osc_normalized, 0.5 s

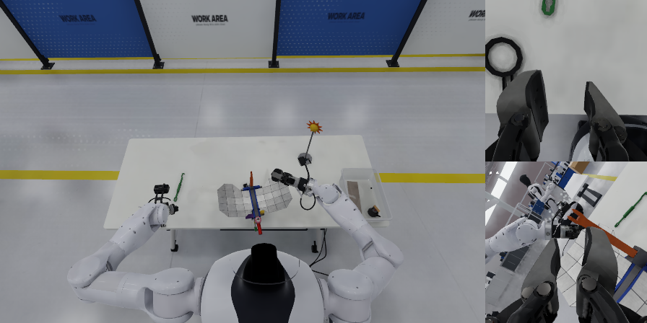R 509 -75 318, 34 93 11, 59 -11 -80, 22. L 438 419 110, 52 -2 -85, 7 -100 6, 33. Camera -94 26 1335, 55 3 -84, 2 -100 -3

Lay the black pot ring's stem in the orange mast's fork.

[0.000, 0.000, 0.000, 0.000, 0.000, 0.000, 0.62, -0.171, 0.237, -0.172, 0.033, 0.082, 0.180, 0.44]
